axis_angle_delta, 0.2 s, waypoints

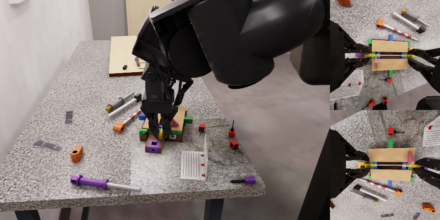R 382 -106 42, 27 -1 -96, 96 3 27, 24. L 378 89 43, 1 -26 -97, -100 -3 0, 15. Camera 242 755 499, 16 -86 -48, -98 -18 0

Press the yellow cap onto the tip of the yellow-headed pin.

right position: 0.0 0.0 0.0; rotation: -1.00 -0.08 0.01 0.2; gripper: 3.2
left gripper: 0.0
